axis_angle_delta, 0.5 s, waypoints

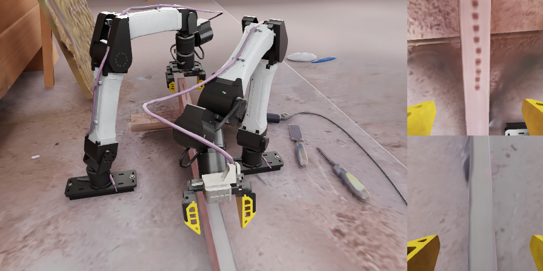R -335 -40 186, -73 2 -68, 4 100 -1, 78. L 235 -63 189, 13 -1 -99, -3 -100 0, 76. Camera -666 57 632, 80 -16 -58, -20 -98 0

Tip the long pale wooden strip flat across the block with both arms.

right position: 0.1 -0.1 -2.2; gripper: 5.2
left position: -0.1 0.1 -2.3; rotation: 0.80 0.60 0.00 0.7; gripper: 5.2
